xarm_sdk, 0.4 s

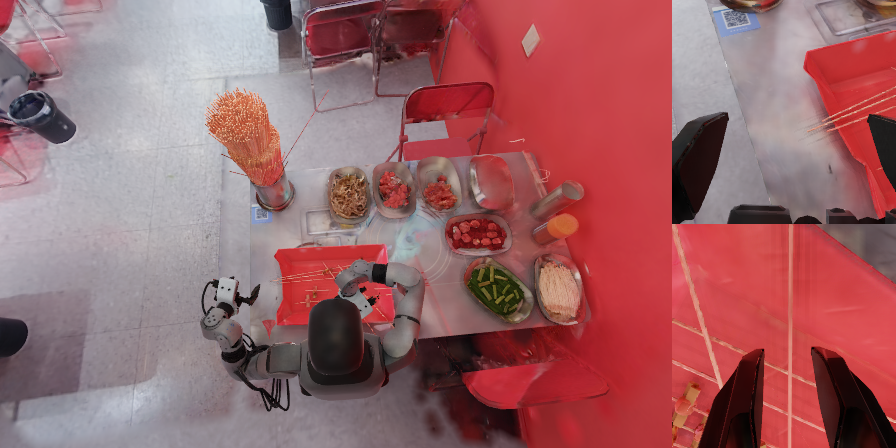R 156 -49 77, -24 -15 -96, -51 86 -1, 25. L 217 284 179, 75 -31 -59, -34 -94 6, 82. Camera 32 9 1161, 35 -1 -94, -5 -100 -1
right.set_servo_cartesian([156.5, -48.8, 76.6, -179.6, -16.7, -149.2])
right.set_gripper_position(261)
left.set_servo_cartesian([217.0, 283.6, 179.0, 174.2, -53.9, -15.3])
left.set_gripper_position(850)

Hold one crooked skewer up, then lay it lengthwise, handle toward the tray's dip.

right.set_servo_cartesian([157.3, -48.2, 78.5, -179.0, -16.0, -148.5])
right.set_gripper_position(192)
